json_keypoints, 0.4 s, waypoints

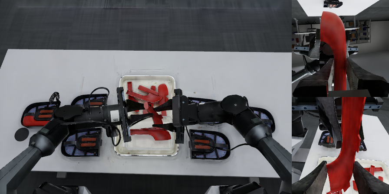R 222 -28 249, 9 88 -46, 99 -2 15, 44. L 226 3 292, 19 -96 -19, 98 17 9, 20. Camera 1 -2 856, 43 1 -90, 0 -100 -2
{"right": {"points": [211.1, -134.4, 304.1, 190.5, -27.6, 244.3, 253.3, -28.9, 254.0]}, "left": {"points": [203.5, 118.6, 315.2, 245.5, 6.5, 293.8, 206.1, -0.4, 290.2]}}

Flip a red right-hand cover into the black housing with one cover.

{"right": {"points": [211.2, -134.5, 304.2, 195.7, -27.8, 245.1, 248.7, -29.0, 253.5]}, "left": {"points": [203.6, 118.5, 315.2, 235.8, 4.6, 293.1, 216.1, 1.2, 291.2]}}
